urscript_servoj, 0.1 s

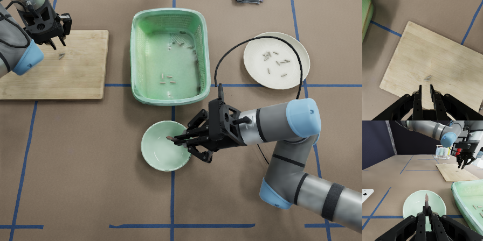R joints 29 -58 68 0 117 5, 401 -25 79, 1 82 -57, 100 -1 0, 11. L joints -56 -136 -53 -111 -126 110, 710 332 52, 0 0 -100, -42 91 0, 25. Camera 189 -18 796, 35 -1 -94, -1 -100 1
servoj([0.5067, -1.0043, 1.1858, 0.0056, 2.0425, 0.0837]) # right
rq_move(224) # right
servoj([-0.9751, -2.3792, -0.9322, -1.9450, -2.1930, 1.9216]) # left
rq_move(181) # left

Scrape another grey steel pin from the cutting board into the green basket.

rq_move(255) # right
servoj([-0.9743, -2.3820, -0.9067, -1.9655, -2.1975, 1.9356]) # left
rq_move(180) # left
